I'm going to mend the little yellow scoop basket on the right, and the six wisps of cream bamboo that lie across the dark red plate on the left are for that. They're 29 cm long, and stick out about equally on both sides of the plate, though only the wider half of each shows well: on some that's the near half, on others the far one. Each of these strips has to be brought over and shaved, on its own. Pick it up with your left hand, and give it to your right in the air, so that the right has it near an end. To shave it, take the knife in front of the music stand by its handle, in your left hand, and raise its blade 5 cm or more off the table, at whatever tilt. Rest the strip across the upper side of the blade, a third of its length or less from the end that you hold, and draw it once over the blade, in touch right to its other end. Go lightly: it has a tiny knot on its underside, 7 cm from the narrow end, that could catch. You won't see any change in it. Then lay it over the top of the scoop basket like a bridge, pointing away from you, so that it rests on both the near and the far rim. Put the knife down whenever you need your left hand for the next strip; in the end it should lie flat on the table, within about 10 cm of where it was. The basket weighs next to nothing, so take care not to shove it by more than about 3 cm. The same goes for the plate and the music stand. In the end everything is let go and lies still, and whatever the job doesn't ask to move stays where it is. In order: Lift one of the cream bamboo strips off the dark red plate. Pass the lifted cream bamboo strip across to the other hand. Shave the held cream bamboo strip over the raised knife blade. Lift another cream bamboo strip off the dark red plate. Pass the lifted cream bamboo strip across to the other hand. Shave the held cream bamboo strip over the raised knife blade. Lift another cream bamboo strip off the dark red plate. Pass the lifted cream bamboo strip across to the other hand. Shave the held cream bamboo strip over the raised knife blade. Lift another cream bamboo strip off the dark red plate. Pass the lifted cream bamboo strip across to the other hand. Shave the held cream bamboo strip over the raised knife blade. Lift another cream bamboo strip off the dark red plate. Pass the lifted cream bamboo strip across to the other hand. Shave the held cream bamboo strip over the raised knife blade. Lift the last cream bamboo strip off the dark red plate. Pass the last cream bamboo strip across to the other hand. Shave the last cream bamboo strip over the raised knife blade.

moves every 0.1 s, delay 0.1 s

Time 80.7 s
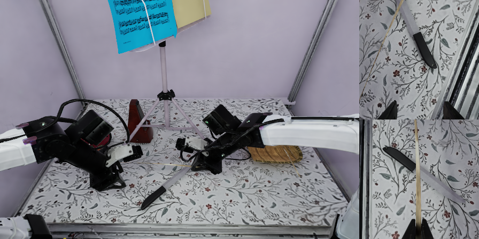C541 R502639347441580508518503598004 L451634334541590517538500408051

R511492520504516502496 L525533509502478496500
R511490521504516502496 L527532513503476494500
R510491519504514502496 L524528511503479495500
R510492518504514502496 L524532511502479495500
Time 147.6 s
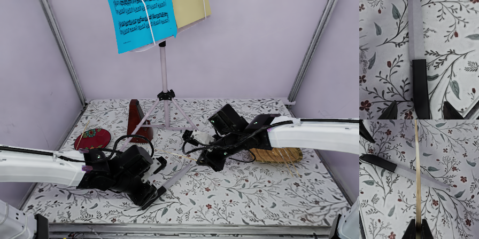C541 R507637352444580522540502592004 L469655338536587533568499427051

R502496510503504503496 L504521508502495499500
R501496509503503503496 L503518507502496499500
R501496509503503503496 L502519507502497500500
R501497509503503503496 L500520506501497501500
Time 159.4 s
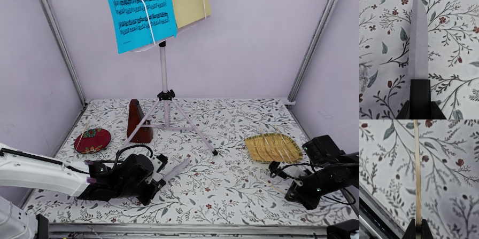C541 R575653329473594521570504572004 L472655342545576547573499432024

R489480519511499506496 L502509498500503500490
R489479520512498506496 L502509498500503501490
R489479520512498506496 L501509498500503501490
R489481519511498506496 L501509498500503502490
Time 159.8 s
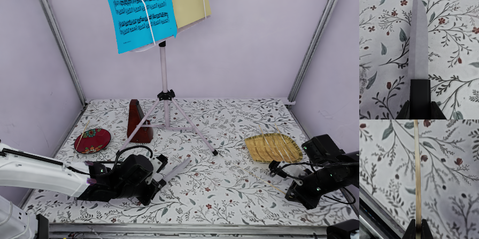C541 R575652329474594521570503571004 L473655342546576547573499431024

R490486515509498505496 L500509498500503502490
R492491510506498504496 L500505499
R494496505504499503496
R497498502
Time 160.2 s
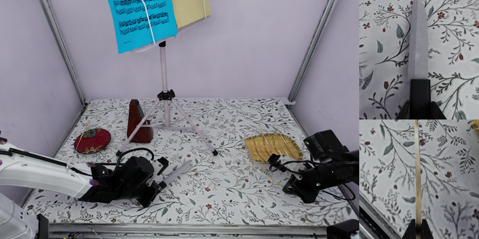C541 R573648333471591528570500572004 L473658342545577546571500430024

R498499501
hold
R501503498
R501503498
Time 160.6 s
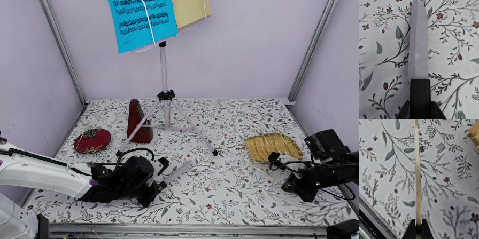C541 R572647334469590531569499572004 L473658342546576545571500429024

R501503498
R501503498
R501503498
R501503498
R501503498
R501502498
R501502498
R501502498
R501502498
R501502498
R501502498
R502502502499503500496 L500512500
R502502505498506500496 L500523500
R503502508498509500496 L500525500
R504501512499511499496 L501519500
R504499515502512499496 L503506501501499497515
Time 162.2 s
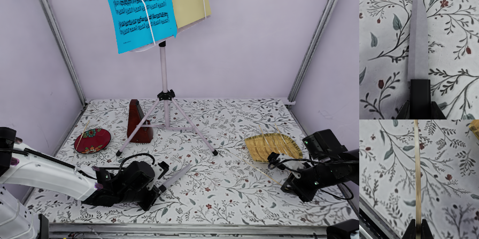C541 R573649334470591528573503568004 L473664342545577545571500429024

R504497518503513499496 L501504499500499499515
R504496519504513499496 L500503499500500499514
R505497520503514499496 L499503499
R505496520503514499496 L498502499
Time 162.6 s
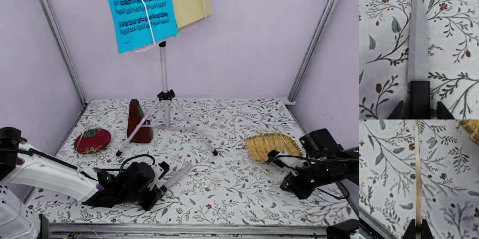C541 R573650336474592529579503561004 L473664342546576546571500429037

R505495521504514499496 L498501498
R504494521505512499496 L493487496498496501500
R504493521505511500496 L488472495497493501500
R503492520505510500496 L485458494497490502500
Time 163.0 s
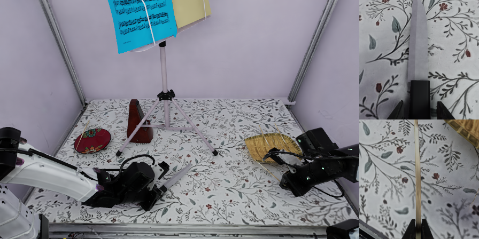C541 R574651339478593531586504551004 L472663341545577545572499430037

R503492520505510500496 L476462502497488501500
R503491520505510499496 L465476509496486502500
R503490521506510499496 L451496511494485505500
R502489519506508499496 L458505508495488506500
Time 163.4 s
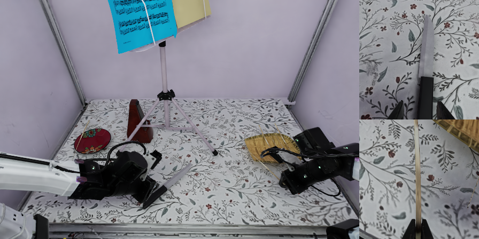C541 R575652340480593531589504545004 L468651344544575549578496437037

R502488520507508500496 L458508506494489506500
R502488520506508500496 L458508505494490505500
R502489521506508499496 L452506510494488504500
R502489520506507499496 L461505506495491503500
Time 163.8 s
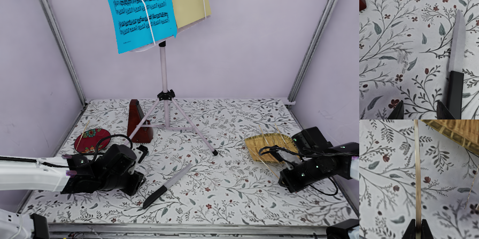C541 R575653342482593532592504539004 L456651349534578552585497448037

R502489520506507499496 L464506504494493503479
R502488520507508499496 L463507503494494504479
R502489521506508499496 L456508507493492504486
R502488519507507499496 L465506503495494504500
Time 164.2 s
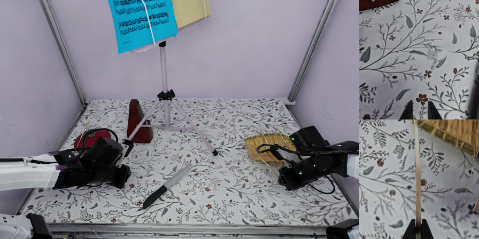C541 R576653343485593532594504534004 L444651353527580554591496460017

R502489520506507500496 L467506502494495504500
R502489520507508500496 L466507502494495504500
R502489521506508499496 L458507506493493503500
R503489520506507499496 L466506503494495503500
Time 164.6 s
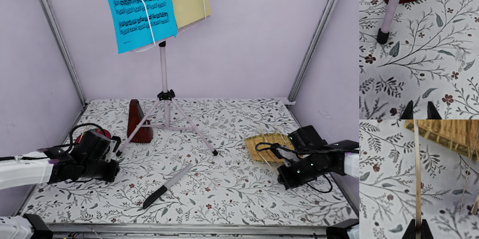C541 R576654345487594533596504528004 L433652358520582554595496470017

R503489521506507499496 L469506501494497503500
R503489521506508499496 L469506501494497503500
R503489522506509499496 L462505506494494502500
R503489520507508499496 L470504504495495502500
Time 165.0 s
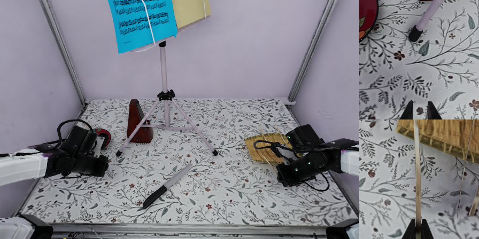C541 R576655347489594533597503523004 L421653362514584553598496480017

R502489520507508499496 L472503504494496502500
R502489520507508499496 L472502507494497502500
R503490521506508499496 L464501512494494502500
R503490520506507499496 L473498511496496501500
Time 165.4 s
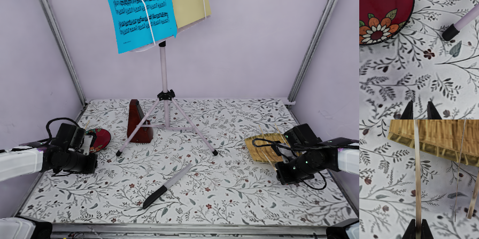C541 R577655348492594533599503516004 L408655365506587550600497493017

R503489521506507499496 L475497511496497501500
R503489521506508499496 L474497512496496500500
R503490521506509499496 L468497514496494500500
R503489520507508499496 L473497512497495501500
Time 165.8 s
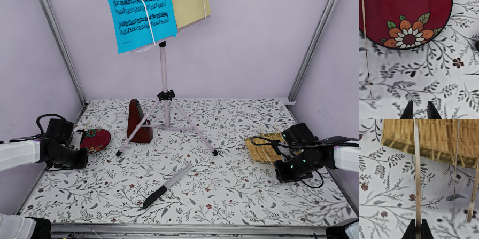C541 R577656350493594533599503511004 L397655369500588548600498503017

R503489519507507499496 L479497509497497501500
R503489519507506499496 L484497509497499500500
R503489518506505498496 L483496509497498500500
R503489518506505498496 L484497508497498500500
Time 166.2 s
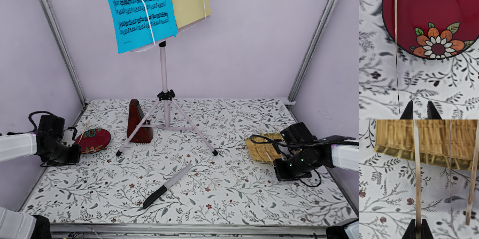C541 R578656351495594534600503506004 L391655372497589546600499508017

R502488518506505498496 L489497506497499500500
R502489517506504499496 L492497504
R502489517506504499496 L494497503497500499500
R502489516506503499496 L494497503498500499500
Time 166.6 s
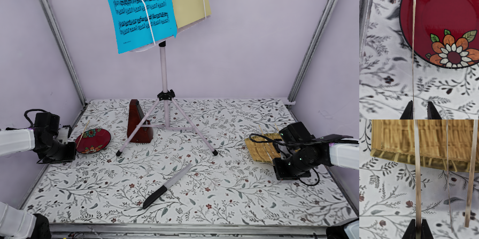C541 R578657352496594534600503504004 L386655374495589545599500512017

R502489516506503498496 L494497504498500499500
R503489516506503498496 L494498504498500500500
R503488516506503498496 L497497503
R502488516506503499496 L499497502
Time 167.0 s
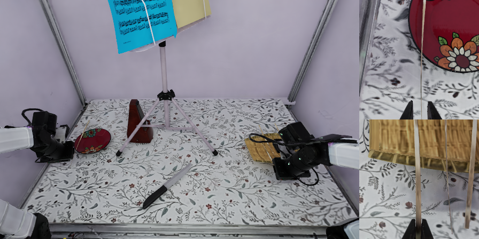C541 R578657353497594534600502502004 L384655374494590544599500515017

R502489514506502499496 L501496502
R502494509504502499496 L501496502
R502498503 L501496502
L501497501
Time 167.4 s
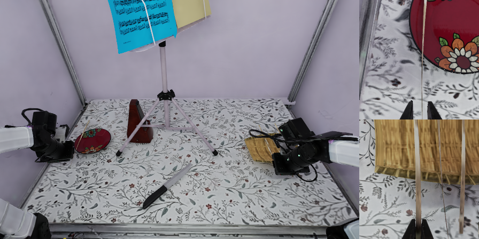C541 R578654356498592539600502501004 L384655375493590544599500515017

L501497501
hold
L501501498
hold
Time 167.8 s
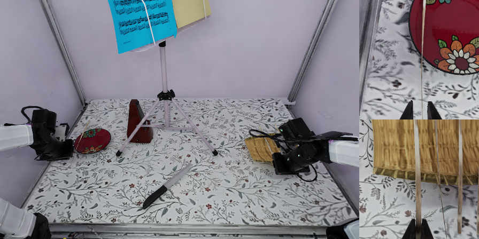C541 R578654356499592539600501500004 L384654375494590543599501513017

hold
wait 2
R500506500 L500507503
R501510500499500499496 L500512505
R501514500 L500515507500499499500
